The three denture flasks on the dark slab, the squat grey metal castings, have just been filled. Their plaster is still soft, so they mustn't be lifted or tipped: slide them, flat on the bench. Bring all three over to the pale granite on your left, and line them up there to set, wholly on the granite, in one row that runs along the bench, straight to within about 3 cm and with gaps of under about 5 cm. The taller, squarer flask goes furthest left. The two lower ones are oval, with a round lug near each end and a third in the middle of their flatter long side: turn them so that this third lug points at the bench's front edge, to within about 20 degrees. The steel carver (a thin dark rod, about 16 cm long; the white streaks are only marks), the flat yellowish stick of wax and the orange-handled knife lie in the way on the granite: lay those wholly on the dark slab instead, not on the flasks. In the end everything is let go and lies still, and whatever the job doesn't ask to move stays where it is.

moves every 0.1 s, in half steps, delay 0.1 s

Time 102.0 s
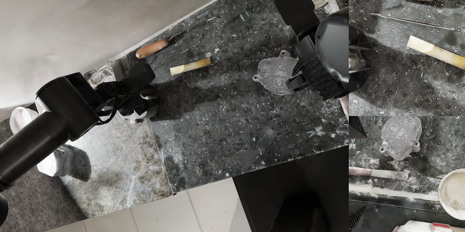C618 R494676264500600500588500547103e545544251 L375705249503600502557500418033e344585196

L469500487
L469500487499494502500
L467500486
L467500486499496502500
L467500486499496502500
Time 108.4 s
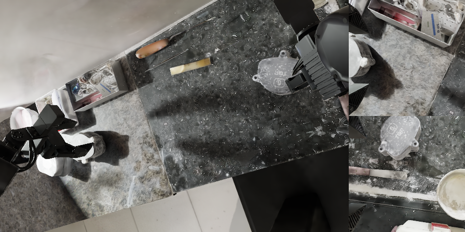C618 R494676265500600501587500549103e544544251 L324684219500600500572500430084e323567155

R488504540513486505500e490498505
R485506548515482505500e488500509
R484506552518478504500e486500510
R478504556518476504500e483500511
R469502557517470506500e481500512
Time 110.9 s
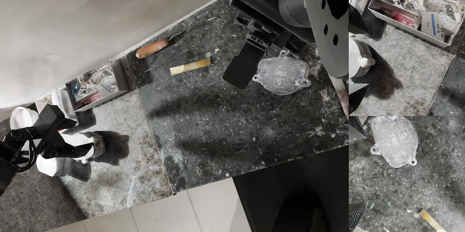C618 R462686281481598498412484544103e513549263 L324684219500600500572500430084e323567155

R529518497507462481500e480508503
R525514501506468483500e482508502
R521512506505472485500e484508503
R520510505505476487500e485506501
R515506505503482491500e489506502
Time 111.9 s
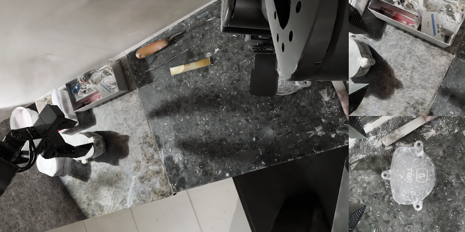C618 R471690283500600502400500510103e508551264 L324684219500600500572500430084e323567155

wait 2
R497506497500500500460
R495512496500498500460
R495514496500498500460
R494514498500500500460
R494514498500500500464
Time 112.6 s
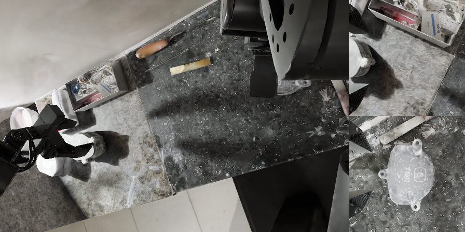C618 R470692282501600502400500509061e507552264 L324684219500600500572500430084e323567155

R494516498499500502475
R494514498499500502487
R499508497
hold
hold
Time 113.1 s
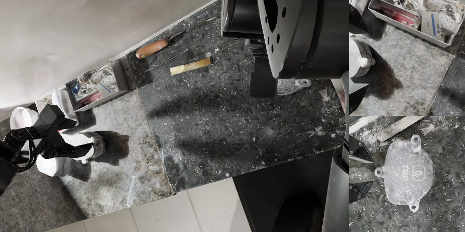C618 R469695282500600501400500509031e505555265 L324684219500600500572500430084e323567155

hold
R500514500
R502526501
R503534499
R501536498
R499532496
R499526496
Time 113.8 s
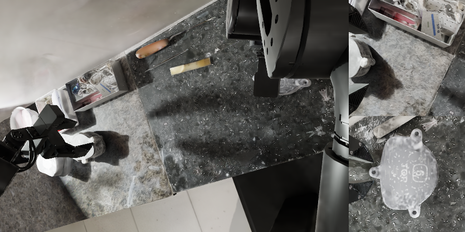C618 R470702282500600501400500509031e504560265 L324684219500600500572500430084e323567155

R499516491
R498512487
R496506482
R497502478
R499500472500506500500
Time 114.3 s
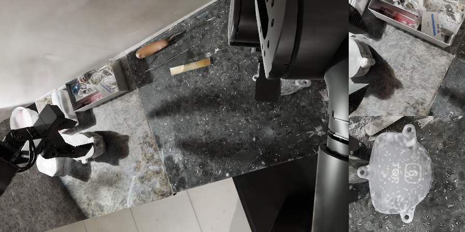C618 R469705278500600501400500509031e504563265 L324684219500600500572500430084e323567155

R503500469500514500500
R506500460498520499500
R506500447496522501500
R505498438496526501500
R506498436496532501500
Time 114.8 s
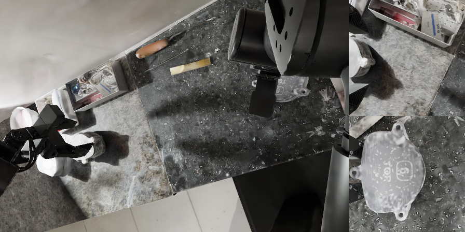C618 R471705271500600502403500524031e506563265 L324684219500600500572500430084e323567155

R504500436495534502500
R505500438495534502500
R504500440497532501500
R500500441497532501500
R497500437495532502500
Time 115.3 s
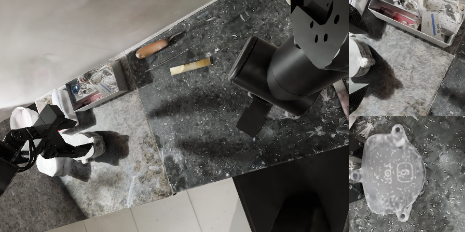C618 R472705258500600501415499553031e512565264 L324684219500600500572500430084e323567155

R496500439495534502500
R491500442497534501500
R487500440497532501500
R478500437495532502500
R476500436496534501500
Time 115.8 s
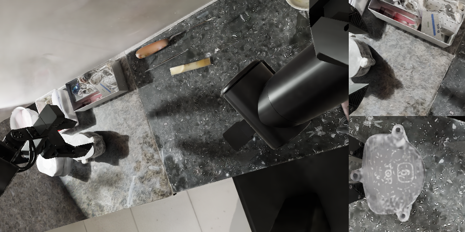C618 R471705246499600500436499577031e517573262 L324684219500600500572500430084e323567155

R465500437497532503500
R457500436495532507500
R450498438492530510500
R446500444492526512500
R440500453493522514500
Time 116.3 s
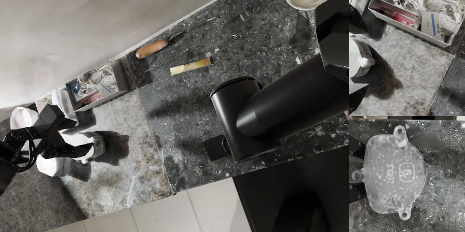C618 R460705231493600498463500593031e518586258 L324684219500600500572500430084e323567155

R438500459493520519500
R433500461493516521500
R438500465493514519500
R434500470493510519500
R430498471493508521500
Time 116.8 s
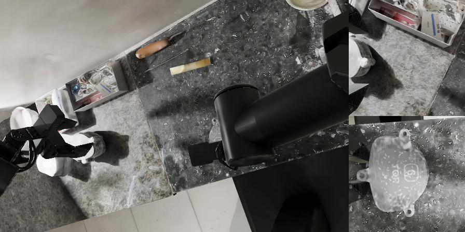C618 R445705223478597495476499597031e518593255 L324684219500600500572500430084e323567155

R430498475495508520500
R432500476496508518500
R430500477496508518500
R430498477496508518500
R432498478497510516500
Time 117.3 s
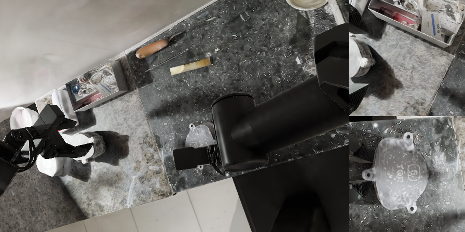C618 R428705217461592494483500599031e515600252 L324684219500600500572500430084e323567155

R429498479497510514500
R429498479497510514500
R427496478497512514500
R432498482498510512500
R434498483499510510500
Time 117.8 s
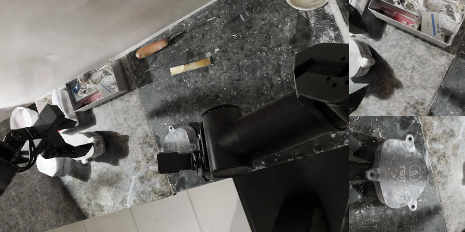C618 R409705213449586497493500600031e508607248 L324684219500600500572500430084e323567155

R443498488499510508500
R450496486497508508500
R459498490498506506500
R463498491499504504500
R480496495
